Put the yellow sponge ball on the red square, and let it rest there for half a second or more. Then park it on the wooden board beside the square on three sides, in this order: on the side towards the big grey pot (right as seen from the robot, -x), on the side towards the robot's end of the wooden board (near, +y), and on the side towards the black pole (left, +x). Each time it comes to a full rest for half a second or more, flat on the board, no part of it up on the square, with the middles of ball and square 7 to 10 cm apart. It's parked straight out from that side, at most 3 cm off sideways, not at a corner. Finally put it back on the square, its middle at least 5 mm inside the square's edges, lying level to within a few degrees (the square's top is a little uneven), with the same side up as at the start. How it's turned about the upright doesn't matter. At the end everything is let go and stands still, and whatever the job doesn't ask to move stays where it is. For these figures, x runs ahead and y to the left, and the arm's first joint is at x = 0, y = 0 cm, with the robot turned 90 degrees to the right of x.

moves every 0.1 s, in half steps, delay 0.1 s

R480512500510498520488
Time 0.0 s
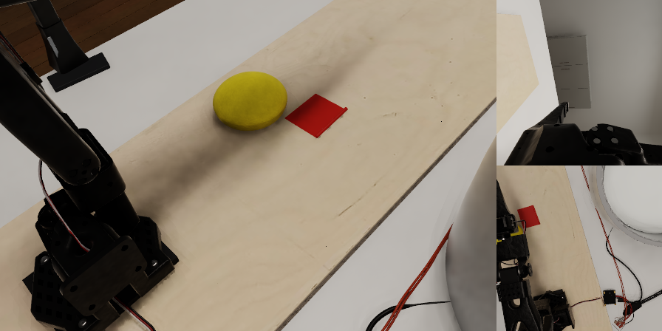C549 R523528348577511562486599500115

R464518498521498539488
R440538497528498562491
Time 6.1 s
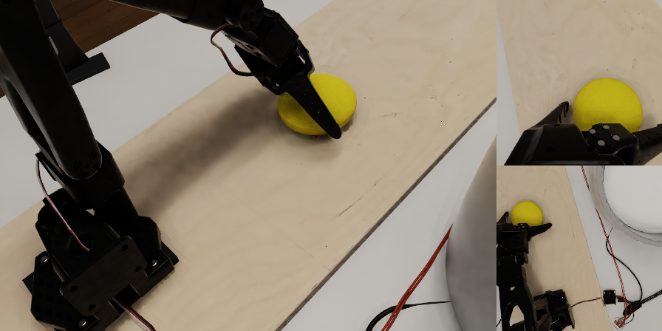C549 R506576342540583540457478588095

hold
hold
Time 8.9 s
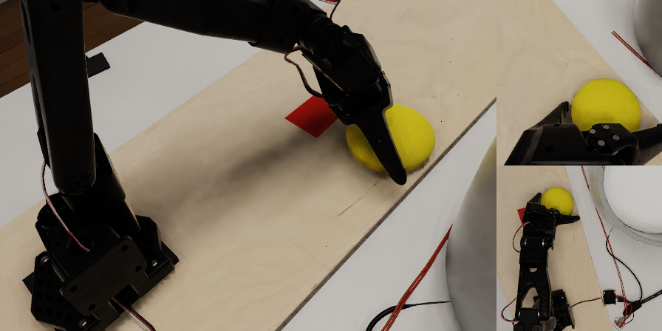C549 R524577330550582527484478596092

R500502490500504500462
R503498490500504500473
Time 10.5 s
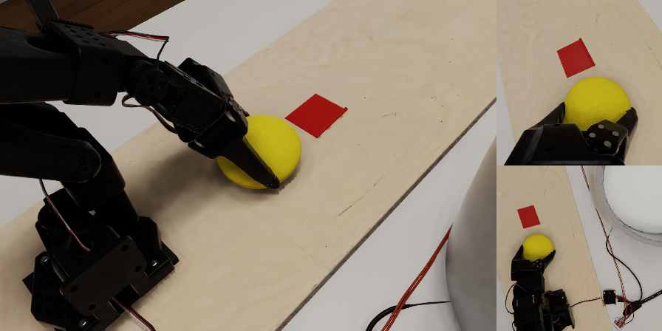C549 R492576325543581539461478589069

R488502516499488502523
R494500508500494500506
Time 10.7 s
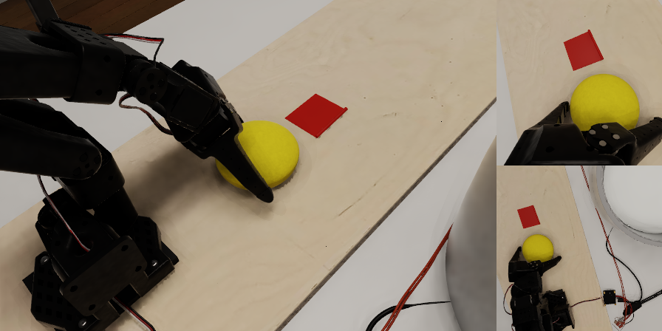C549 R490578326539583540457478587092

R499496504
hold
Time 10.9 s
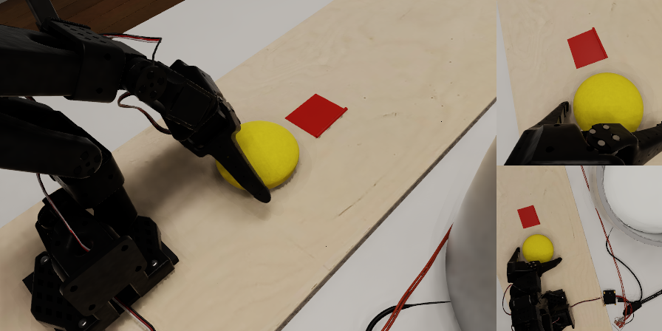C549 R489578327538583540455479587095

R503498502
hold
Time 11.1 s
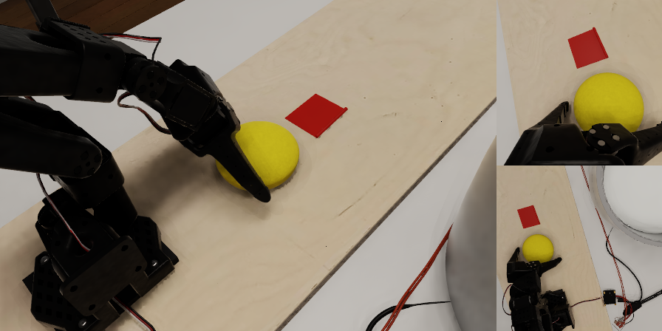C549 R489578327538583540455479587095

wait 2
R510498497501506498479
R517500491501512498479
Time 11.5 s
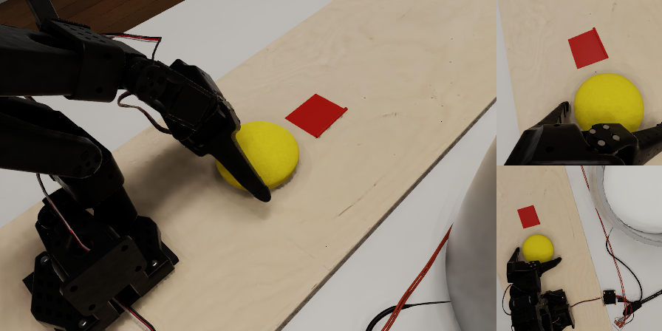C549 R489577327538583541455478587089

R516502489500512500462
R510500490500508500473
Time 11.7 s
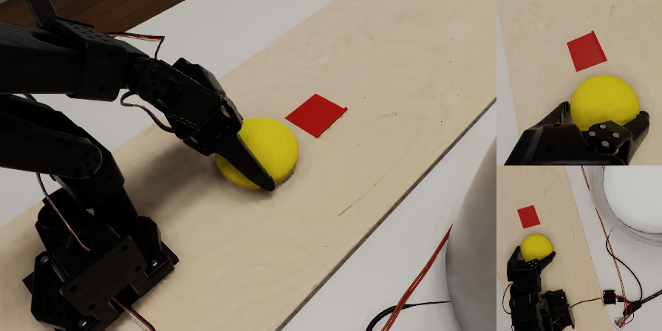C549 R490577327540583540457478587072

R503486500500502500484
R502472511500496500486
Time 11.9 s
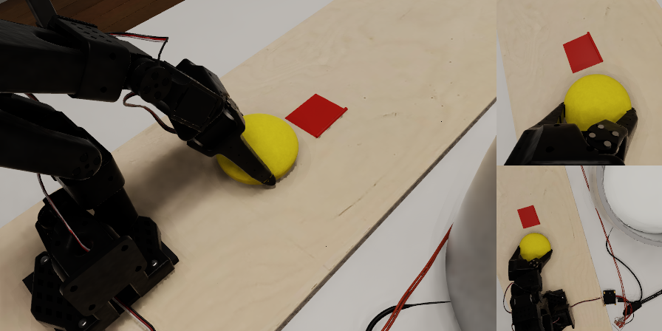C549 R491577326540583539458478588066

R497464543501482498486
R492466570501470498486
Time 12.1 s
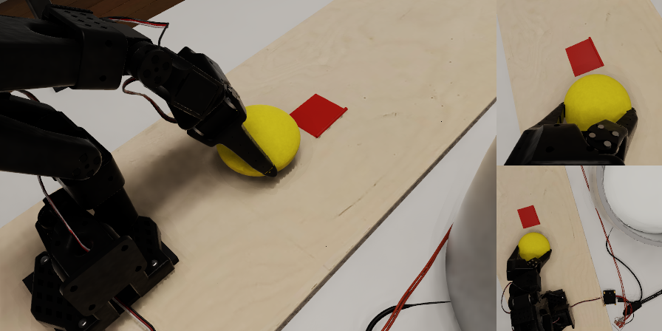C549 R491574329540582541456478587066

R489488584499466502490
R488506589497468500490
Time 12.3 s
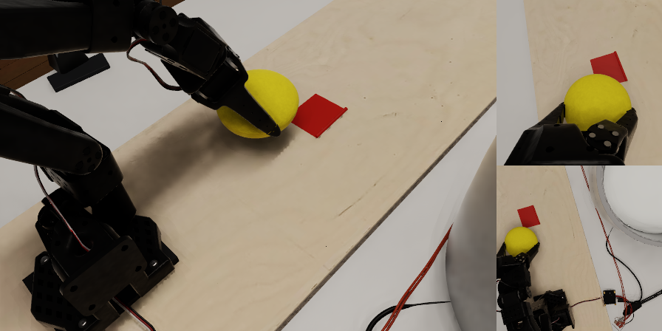C549 R491571337535582545446478581066

R491524578499474502490
R492536570500480500490
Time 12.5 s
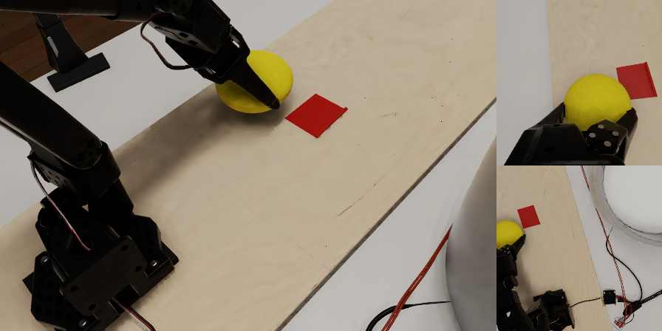C549 R489572345529583548438478575066

R495534539499490502490
R497524513
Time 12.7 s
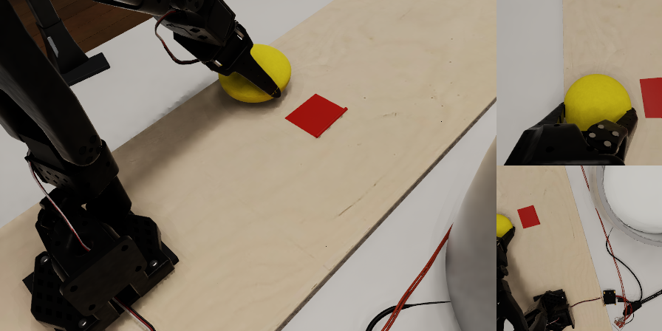C549 R489576351526583549434478572066

R492510511500494500531
R481502518500488500531
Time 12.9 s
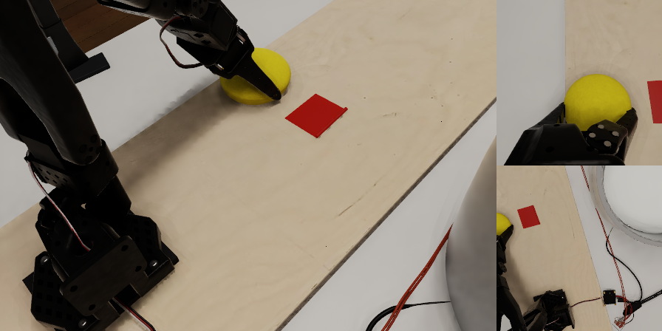C549 R489577353526583550433478571069

R485498516500492500523
R492500507500496500506
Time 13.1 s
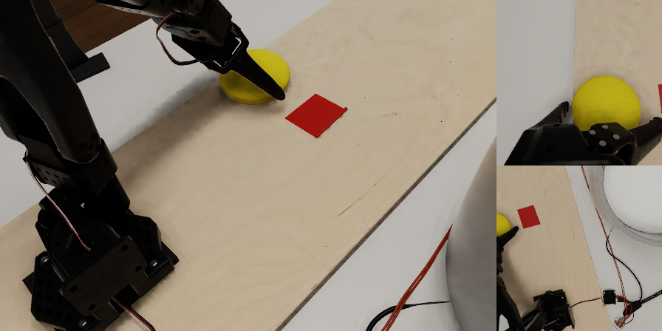C549 R487577355524582552430478568092

hold
R497504498
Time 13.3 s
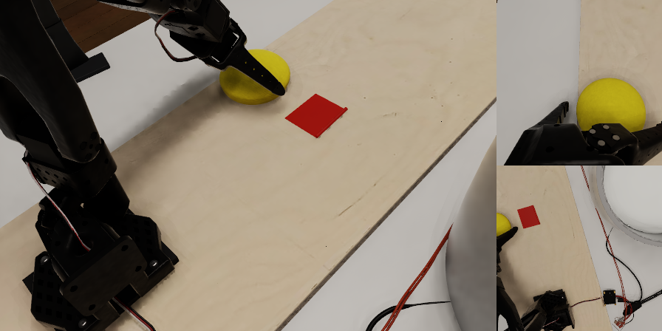C549 R486577356524582553429478567095

R497504498
R497504498
R500504497
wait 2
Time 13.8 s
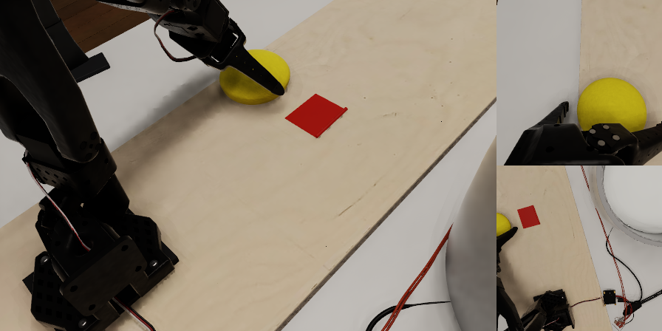C549 R486577356524582553429478567095

hold
hold
R510502493499504502479
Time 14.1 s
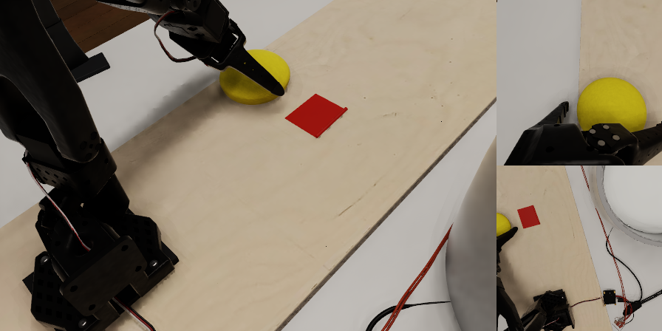C549 R486577356524582552429478567095

R520504487499510502479
R517502488499510502462
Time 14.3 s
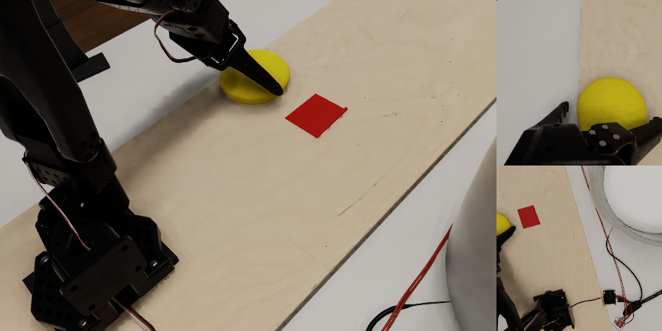C549 R486577356524582552429478567083

R513500490500508500473
R514484488500508500484
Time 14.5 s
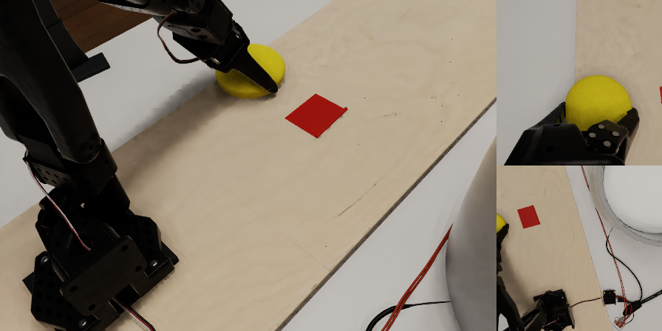C549 R487577355525582552430478568066

R517470485500508500486
R533464473501518498486
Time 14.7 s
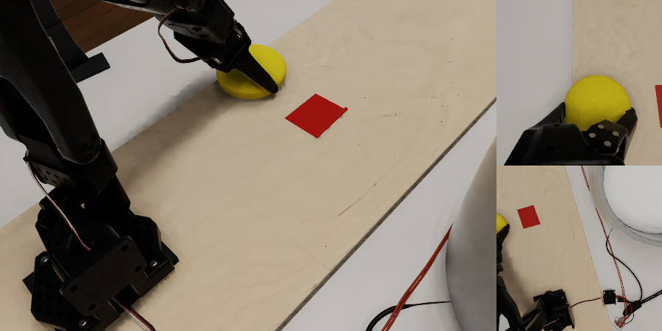C549 R488576354525583550432478570065

R550464460503528500486
R560482450501534498490
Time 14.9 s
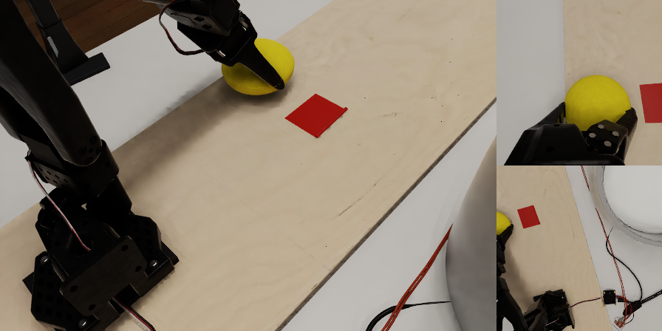C549 R492573351528583548437478574065

R564498446501536498490
R556514450501534498490
